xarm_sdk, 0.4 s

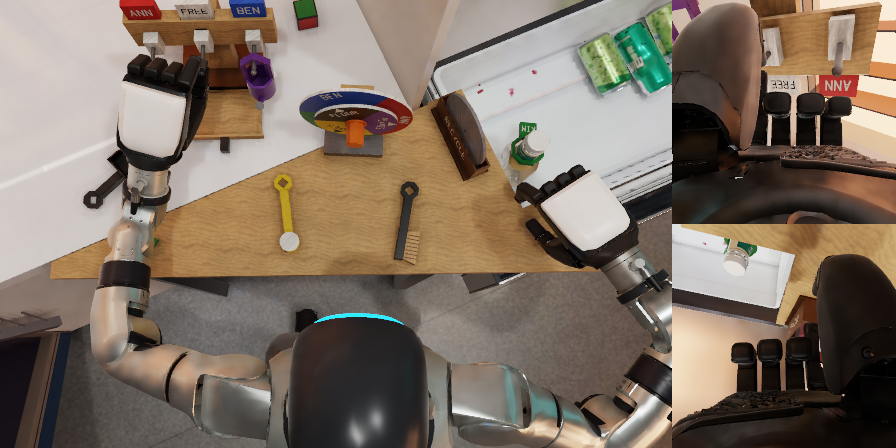R 244 -257 78, 16 57 -81, 73 48 49, 33, tips -64 76 186, -70 127 192, -56 85 122, -74 95 116, -93 101 109. L 433 206 171, 85 -50 -19, -13 16 -98, 4, tips -24 -83 190, -25 -110 194, -29 -83 134, -49 -87 131, -70 -93 128. Camera 81 27 878, 18 0 -98, -1 -100 0
right.set_servo_cartesian([243.6, -257.4, 77.7, 148.9, -19.7, 134.8])
right.set_gripper_position(283)
right.move_thumb(-64.4, 76.0, 186.2)
right.move_index(-69.7, 126.8, 191.5)
right.move_middle(-55.9, 85.2, 121.9)
right.move_ring(-74.2, 94.6, 116.5)
right.move_little(-92.6, 101.3, 108.6)
left.set_servo_cartesian([433.4, 206.4, 171.0, -100.8, 4.0, -121.1])
left.set_gripper_position(38)
left.move_thumb(-23.6, -83.3, 190.0)
left.move_index(-24.7, -109.7, 194.1)
left.move_middle(-29.1, -83.2, 134.3)
left.move_ring(-49.1, -87.5, 130.7)
left.move_little(-70.0, -93.0, 128.3)

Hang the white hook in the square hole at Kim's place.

right.set_servo_cartesian([243.6, -257.4, 77.5, 149.0, -19.7, 134.8])
right.set_gripper_position(310)
right.move_thumb(-64.4, 76.5, 186.0)
right.move_index(-69.7, 126.7, 191.5)
left.set_servo_cartesian([433.6, 206.3, 168.3, -101.7, 3.9, -121.0])
left.set_gripper_position(0)
left.move_thumb(-23.6, -82.9, 190.2)
left.move_index(-24.7, -109.8, 194.2)
